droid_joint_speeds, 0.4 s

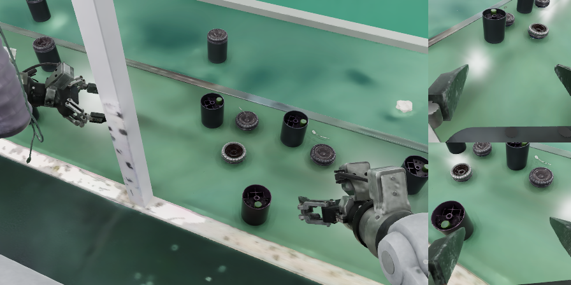R joints -121 -1 75 119 79 -27 -3, 489 -244 150, 60 43 -67, 59 -81 1, 88. L joints 124 25 -55 -92 -87 -22 30, 547 254 134, 55 -72 -42, -79 -61 2, 88. Camera 21 -227 790, 60 26 -76, 40 -92 0

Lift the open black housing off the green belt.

[-0.11, -0.26, -0.06, 0.08, 0.13, 0.15, 0.20, 0.00, 0.34, 0.27, -0.14, 0.17, -0.06, -0.29, 0.08, 0.00]
